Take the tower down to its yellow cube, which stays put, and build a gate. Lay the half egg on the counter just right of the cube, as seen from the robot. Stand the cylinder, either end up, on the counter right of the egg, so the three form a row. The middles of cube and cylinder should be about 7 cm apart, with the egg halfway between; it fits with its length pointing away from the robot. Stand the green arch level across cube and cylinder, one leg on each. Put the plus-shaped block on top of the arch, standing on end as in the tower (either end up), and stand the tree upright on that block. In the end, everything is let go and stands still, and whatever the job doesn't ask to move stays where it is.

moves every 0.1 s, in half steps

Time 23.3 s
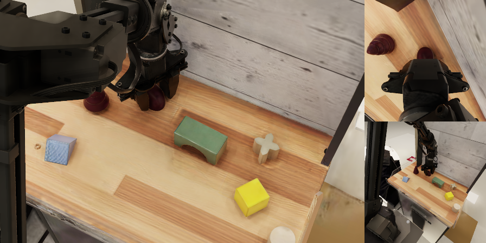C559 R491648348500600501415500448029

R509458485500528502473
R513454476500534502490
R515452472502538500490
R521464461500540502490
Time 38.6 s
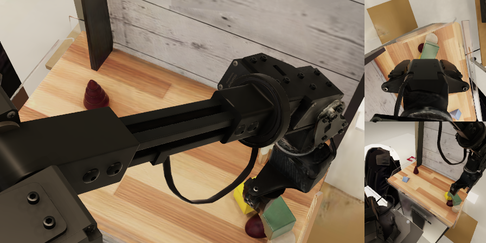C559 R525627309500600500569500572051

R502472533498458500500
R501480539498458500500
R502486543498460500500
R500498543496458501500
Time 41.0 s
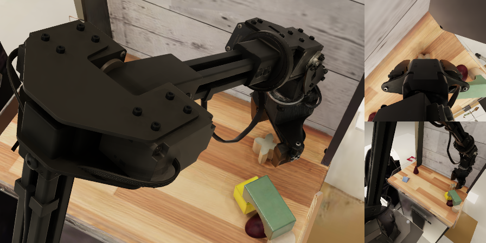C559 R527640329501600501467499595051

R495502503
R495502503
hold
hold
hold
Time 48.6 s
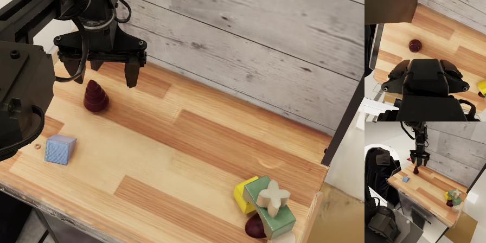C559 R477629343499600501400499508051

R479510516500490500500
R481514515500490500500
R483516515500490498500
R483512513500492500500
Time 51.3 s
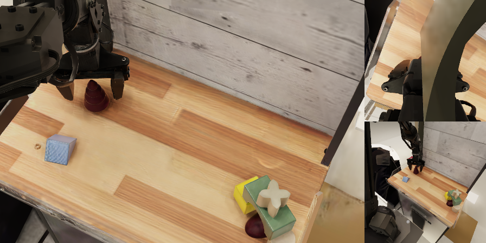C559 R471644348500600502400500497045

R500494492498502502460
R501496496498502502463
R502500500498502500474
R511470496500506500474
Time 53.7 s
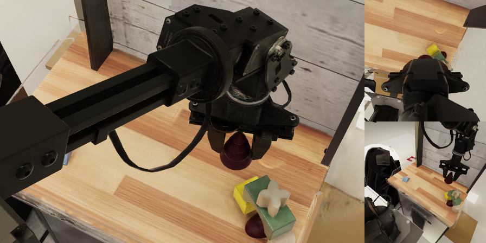C559 R515620314501600501402500521027

R541504465500510500490
R534502472500510500490
R527502475500508500490
R517502483
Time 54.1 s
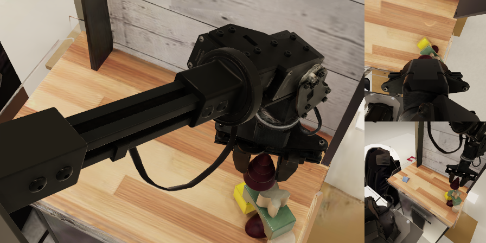C559 R520620309500600501403500524027

R515506486
R512508488500504502490
R511510486500506502490
R511510486
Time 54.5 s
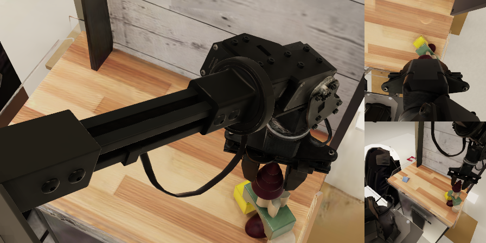C559 R522621307500600501403500525027

R509510485
R507512487500504502490
R506508491
R501504492
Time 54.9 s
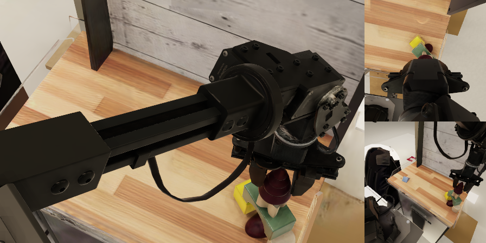C559 R524622307501600501403501526027

R501502494
R501502494
R501502494
R499502494
R499502496
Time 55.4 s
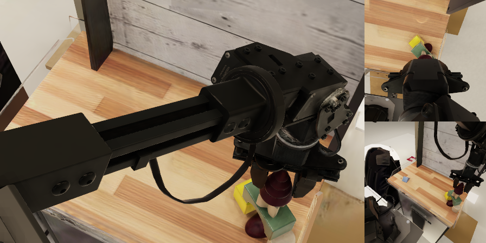C559 R524622306501600501404500527027

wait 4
R499496506
R497494514
R498494512
R497498506
R499498504
R499496506
R499502506500500500526
R499508504500500500526
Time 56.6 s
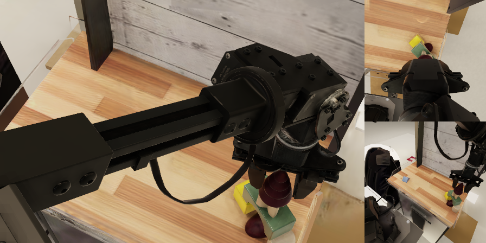C559 R524623306500600501404500527039

R500478500500500498521
R503446496
R502424498
R502410498501502496500
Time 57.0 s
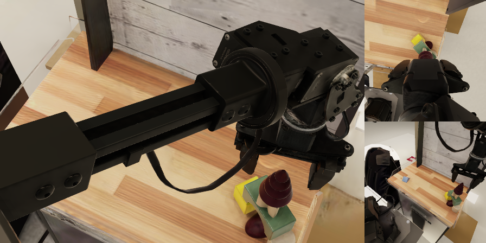C559 R524614306499600500404499526051

R492434490
R483458485500502498500
R484478487
R495490495
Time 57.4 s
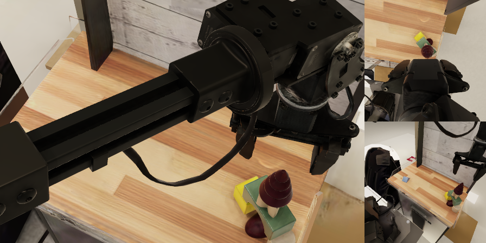C559 R522606305501600502403500526051

R499498496
R499498496
R499498496
R499498496
R498496498
hold
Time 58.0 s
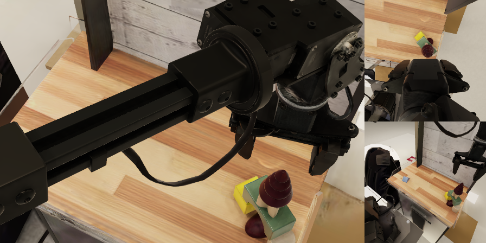C559 R522606305500600501404500527051

hold
hold
hold
hold
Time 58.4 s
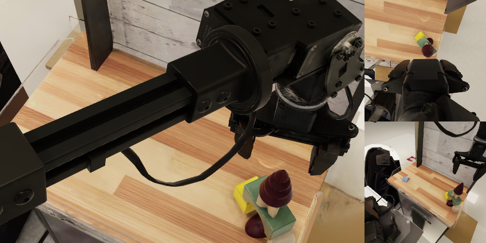C559 R522606305500600501404500527051

hold
hold
hold
hold
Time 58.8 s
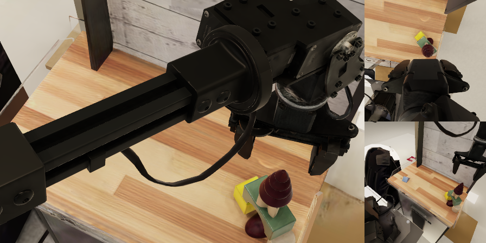C559 R522606305500600501404500527051

hold
hold
hold
hold
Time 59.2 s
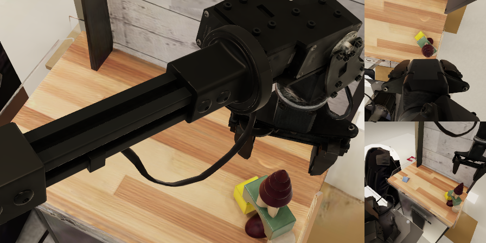C559 R522606305500600501404500527051

done
